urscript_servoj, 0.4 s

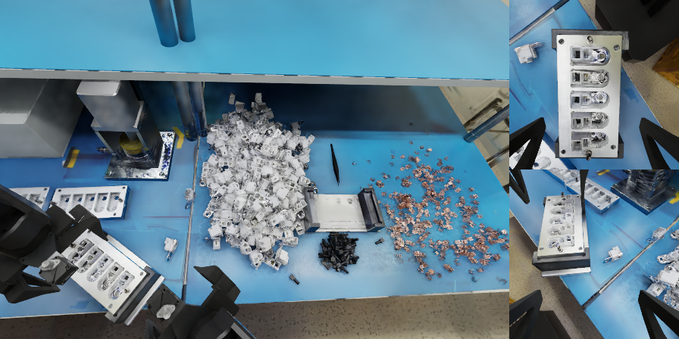R joints -28 18 49 -98 -33 -2 52, 453 22 109, 53 58 -62, 74 -67 0, 96. L joints 83 -24 -109 53 -10 -68 36, 520 197 97, -19 -26 -95, -81 58 0, 95. Camera 432 -68 553, 50 -10 -86, -7 -99 8
servoj([-0.4940, 0.3200, 0.8481, -1.7182, -0.5733, -0.0421, 0.9014]) # right
rq_move(10) # right
servoj([1.4554, -0.4113, -1.8996, 0.9259, -0.1831, -1.1916, 0.6334]) # left
rq_move(13) # left

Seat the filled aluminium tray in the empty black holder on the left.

rq_move(11) # right
servoj([1.5417, -0.5335, -1.9142, 1.0682, -0.1870, -1.2388, 0.6448]) # left
rq_move(9) # left
